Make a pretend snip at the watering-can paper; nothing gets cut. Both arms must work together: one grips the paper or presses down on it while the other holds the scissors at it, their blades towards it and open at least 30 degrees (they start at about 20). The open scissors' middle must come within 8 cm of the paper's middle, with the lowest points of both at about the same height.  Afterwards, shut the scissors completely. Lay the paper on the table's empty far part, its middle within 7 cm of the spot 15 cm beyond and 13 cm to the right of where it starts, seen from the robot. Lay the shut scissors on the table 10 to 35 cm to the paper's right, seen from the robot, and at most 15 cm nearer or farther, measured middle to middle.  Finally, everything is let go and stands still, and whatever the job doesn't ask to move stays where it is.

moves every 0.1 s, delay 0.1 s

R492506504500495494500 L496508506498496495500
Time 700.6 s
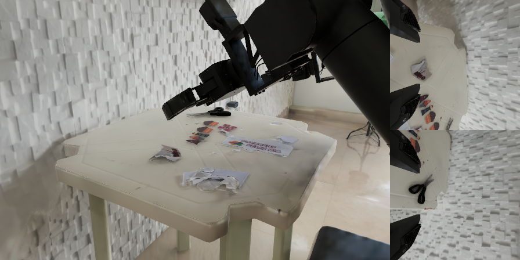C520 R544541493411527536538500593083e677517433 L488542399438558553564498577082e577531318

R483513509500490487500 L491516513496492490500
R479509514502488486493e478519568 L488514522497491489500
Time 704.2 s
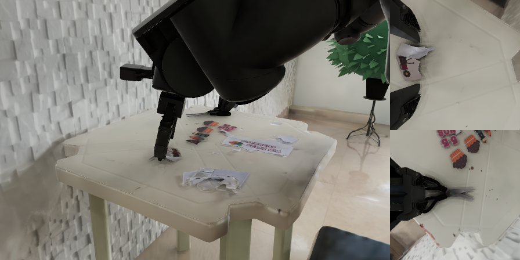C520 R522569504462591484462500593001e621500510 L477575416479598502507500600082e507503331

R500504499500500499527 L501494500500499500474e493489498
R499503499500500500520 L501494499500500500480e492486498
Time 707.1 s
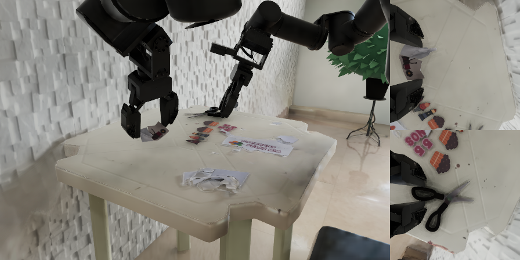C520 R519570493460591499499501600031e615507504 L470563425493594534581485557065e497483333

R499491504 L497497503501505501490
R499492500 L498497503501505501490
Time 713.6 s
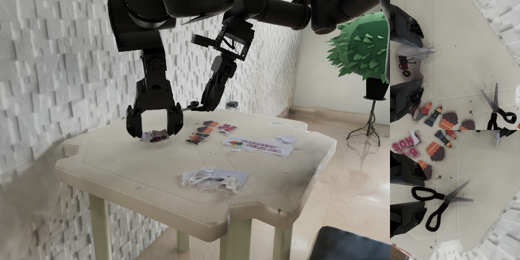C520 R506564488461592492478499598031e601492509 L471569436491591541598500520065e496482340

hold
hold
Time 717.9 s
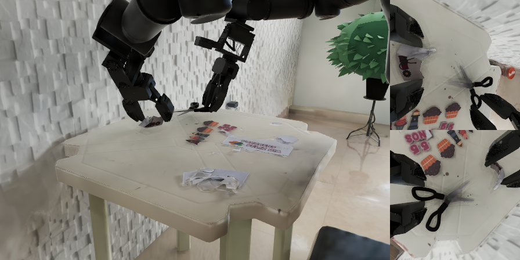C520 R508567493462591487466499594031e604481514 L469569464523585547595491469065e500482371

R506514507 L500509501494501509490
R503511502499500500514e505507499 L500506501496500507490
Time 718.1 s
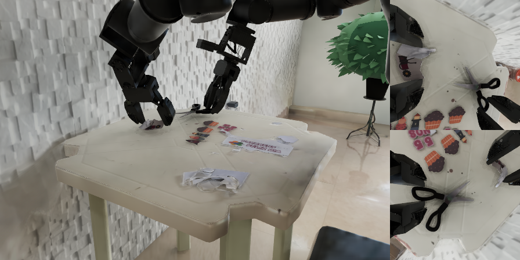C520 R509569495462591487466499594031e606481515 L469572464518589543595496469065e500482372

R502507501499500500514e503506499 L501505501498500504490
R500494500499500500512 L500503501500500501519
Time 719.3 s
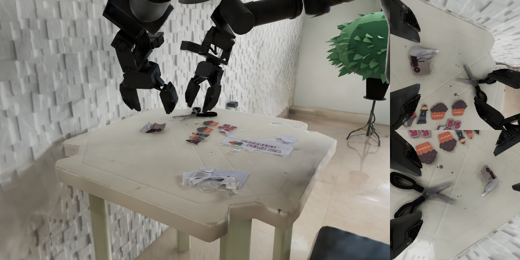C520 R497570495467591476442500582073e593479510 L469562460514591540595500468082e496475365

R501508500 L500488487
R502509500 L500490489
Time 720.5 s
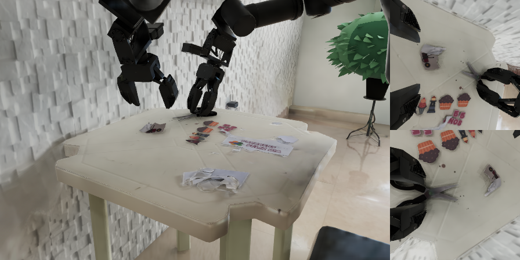C520 R498571496467591476442500582037e594480511 L469557453514591540595500468082e494473357

R501500501500500500486
R501500500500501500491
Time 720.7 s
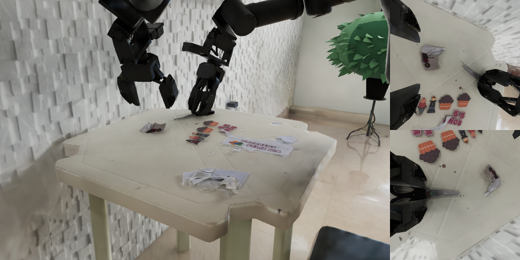C520 R498571496467591476442500582026e595479511 L469557453514591540595500468082e494473357

R501500500500501500493
R501500500500500499493
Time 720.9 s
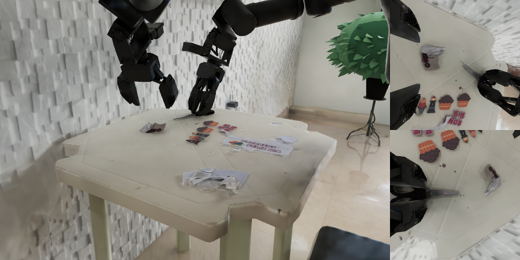C520 R498571496466591477442500582026e595479511 L469557453514590540595500468082e494473357

R501500500500500500493
Re501504500
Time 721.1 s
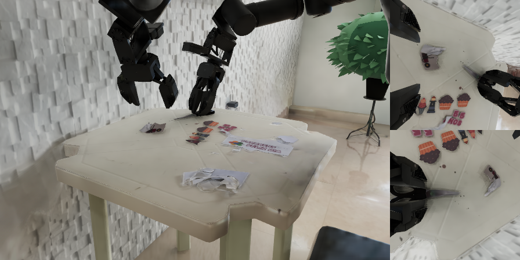C520 R498571496467591477442500582026e595479511 L469556453514590540595500468082e494473357

hold
hold
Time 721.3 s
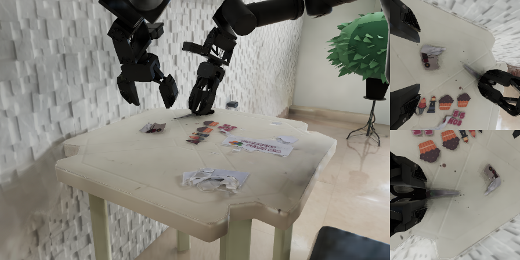C520 R498570496466591477442499582026e595480511 L469556453514590540595500468082e494473357

hold
hold
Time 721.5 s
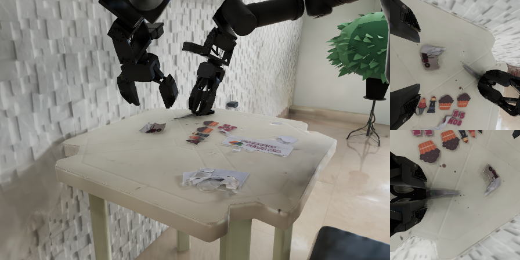C520 R498570496466591477443499582026e595480511 L469556453514590540595500468082e494473357

R500501500500500500521
R500502500500500499521
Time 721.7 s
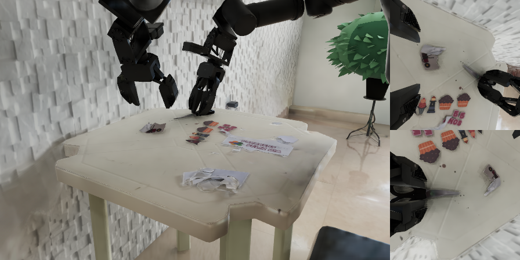C520 R498570496466591477442500582027e595480511 L469556453514590540595500468082e494473357

R501491501500500500529
R502479502500500500519
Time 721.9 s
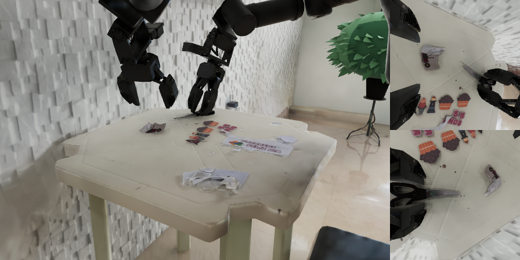C520 R499571496467591477442500582042e595480511 L469556453514590540595500468082e494473357

R506469505500500501524
R510466506500500501517
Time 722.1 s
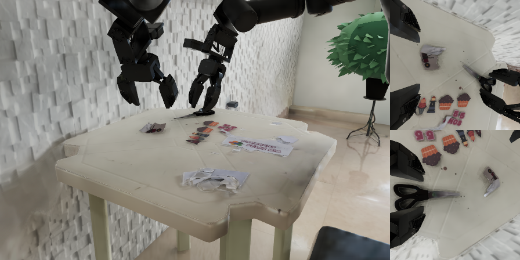C520 R500566496467592476442500582056e597478512 L469556453514590540595500468082e494473357

R521468510500500500523
R527468512501500501517
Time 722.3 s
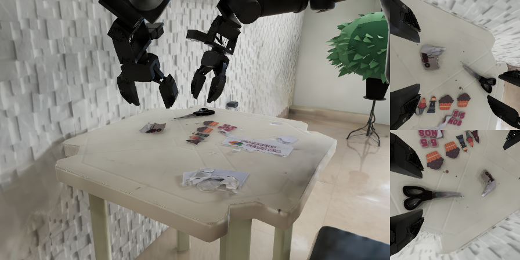C520 R503560498467591476443501582068e601475514 L469556453514590540595500468082e494473357

R517481509501500501511
R503493501500499501505
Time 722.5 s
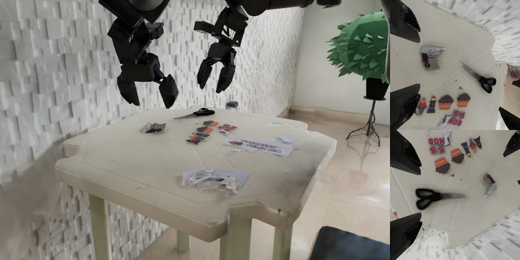C520 R509554501467592477443500582080e606472517 L469556453514590540595500468082e494473357

R499499498
hold
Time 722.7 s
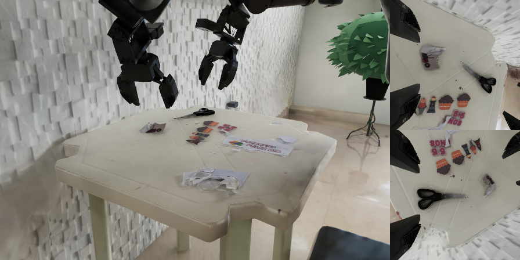C520 R509553501467591477443500582083e607471517 L469556453514590540595500468082e494473357

hold
hold
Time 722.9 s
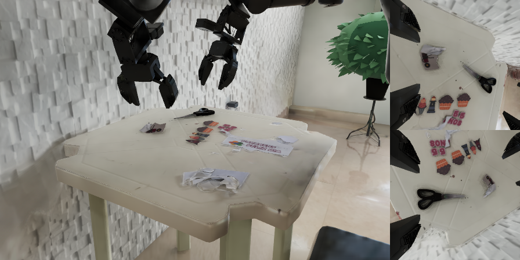C520 R509553501467591476443500582083e607471517 L469556453514590540595500468082e494473357

hold
hold
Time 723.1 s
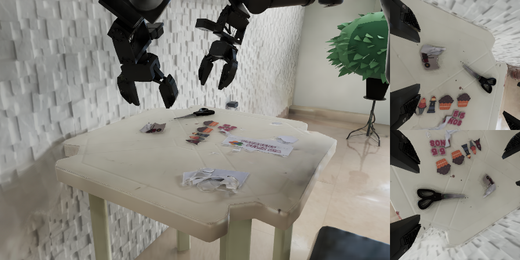C520 R509553501467591477442500582083e607471517 L469556453514590540595500468082e494473357

hold
hold
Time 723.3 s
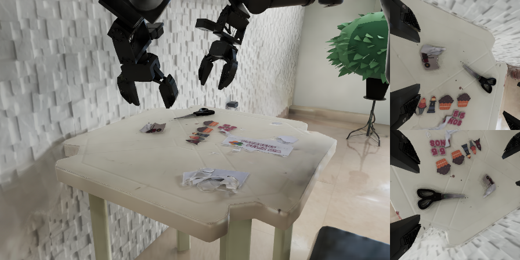C520 R509553501467591477442500582083e607471517 L469556453514590540595500468082e494473357

hold
hold
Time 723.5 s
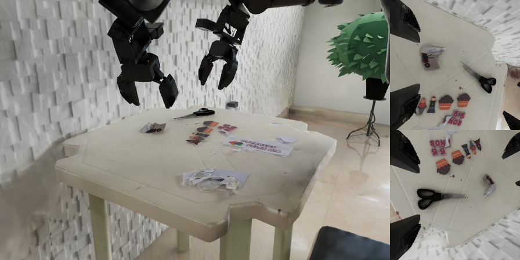C520 R509553501467591477442500582083e607471517 L469556453514590540595500468082e494473357

hold
hold
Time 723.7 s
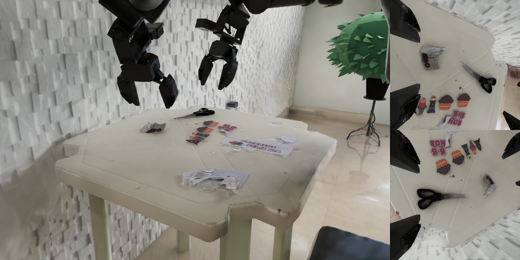C520 R509553501467591477442500582083e607471517 L469556453514590540595500468082e494473357

hold
hold
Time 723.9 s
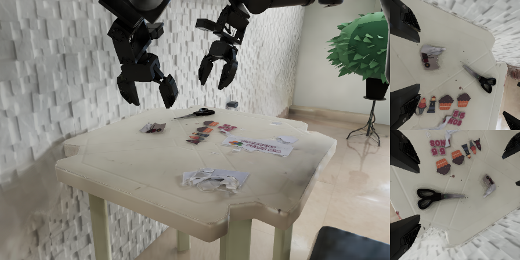C520 R509553501467591477442500582083e607471517 L469556453514590540595500468082e494473357

done
